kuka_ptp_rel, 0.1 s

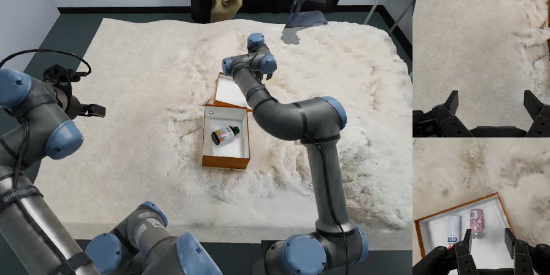R joints -76 -143 -48 -83 80 130, 824 -280 88, -3 -18 -98, -90 44 -5, 48. L joints -45 -53 -110 -84 69 41, 377 362 436, 50 0 -87, -1 -100 0, 87. Camera -107 -28 1022, 56 2 -83, 1 -100 -2

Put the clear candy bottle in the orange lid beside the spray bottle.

R: PTP_REL {A1 -0.04, A2 -0.40, A3 0.20, A4 0.21, A5 0.00, A6 -0.04}
R: GRIP(48.3)
